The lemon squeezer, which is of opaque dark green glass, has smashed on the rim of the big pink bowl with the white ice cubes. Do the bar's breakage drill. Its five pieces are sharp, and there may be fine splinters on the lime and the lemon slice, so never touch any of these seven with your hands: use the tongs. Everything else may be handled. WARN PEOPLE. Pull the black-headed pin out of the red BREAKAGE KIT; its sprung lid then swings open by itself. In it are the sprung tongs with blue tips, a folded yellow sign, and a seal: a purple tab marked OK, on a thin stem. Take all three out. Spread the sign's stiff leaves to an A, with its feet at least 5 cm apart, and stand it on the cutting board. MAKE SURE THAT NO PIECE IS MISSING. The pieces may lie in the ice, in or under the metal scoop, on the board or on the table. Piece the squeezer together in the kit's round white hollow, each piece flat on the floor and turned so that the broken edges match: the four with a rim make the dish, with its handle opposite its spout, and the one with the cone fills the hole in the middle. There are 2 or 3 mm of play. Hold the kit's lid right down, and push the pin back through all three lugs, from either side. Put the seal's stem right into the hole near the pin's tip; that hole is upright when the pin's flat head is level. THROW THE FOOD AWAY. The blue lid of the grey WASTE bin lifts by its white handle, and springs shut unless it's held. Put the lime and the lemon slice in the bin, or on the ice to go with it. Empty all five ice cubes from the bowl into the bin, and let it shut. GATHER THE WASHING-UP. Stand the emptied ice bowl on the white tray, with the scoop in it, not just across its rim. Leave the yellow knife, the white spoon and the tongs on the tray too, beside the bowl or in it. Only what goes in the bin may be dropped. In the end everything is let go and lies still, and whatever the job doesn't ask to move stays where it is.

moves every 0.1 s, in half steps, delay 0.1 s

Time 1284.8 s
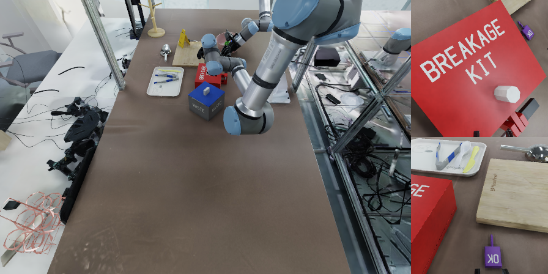C554 R523736600430571492489500599028 L518718536516592536565462566030

L456462423454566553500
L459454409447572550500
L461444395443576546500
L465434387439578540500
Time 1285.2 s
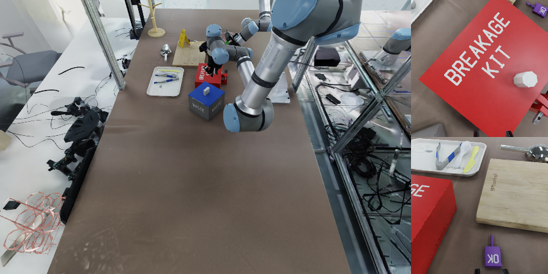C554 R523736600430571492489500599028 L512715528501599516586490551030

L468426381437578534500
L472420381437576528500
L476418385441572522500
L481420393444566516500
